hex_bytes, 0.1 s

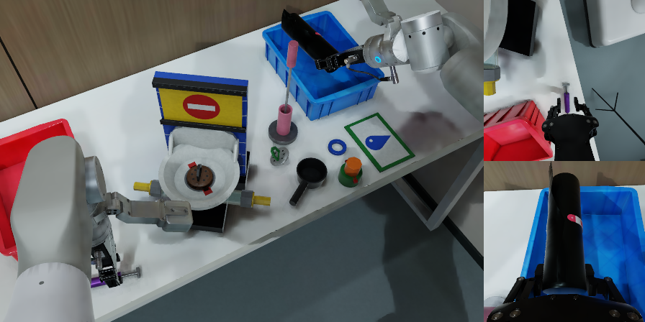R 186 712 736, -41 70 58, 86 9 51, 43. L -210 784 317, 2 100 -2, 24 -2 -97, 34. Camera 830, 0 83 56, 100 0 0

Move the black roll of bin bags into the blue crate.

78181189A8057F0806A4E8068007F98058077FF854
